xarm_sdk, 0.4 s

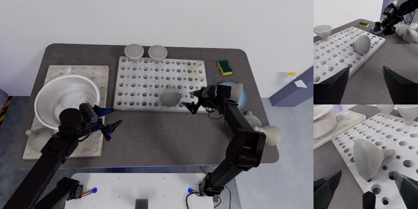R 429 -228 131, 42 79 -46, 79 -56 -25, 90. L 277 113 244, 51 -78 -35, -82 -57 6, 60. Camera 2 -2 925, 44 -7 -90, -2 -100 7
right.set_servo_cartesian([429.0, -227.6, 131.1, -151.4, -58.6, 29.6])
right.set_gripper_position(837)
left.set_servo_cartesian([277.3, 112.5, 244.3, 169.5, -69.4, -45.6])
left.set_gripper_position(554)

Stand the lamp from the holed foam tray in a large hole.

right.set_servo_cartesian([432.6, -233.1, 118.0, -153.7, -60.5, 34.5])
right.set_gripper_position(845)
left.set_servo_cartesian([275.2, 95.2, 244.6, 176.5, -71.1, -53.5])
left.set_gripper_position(558)
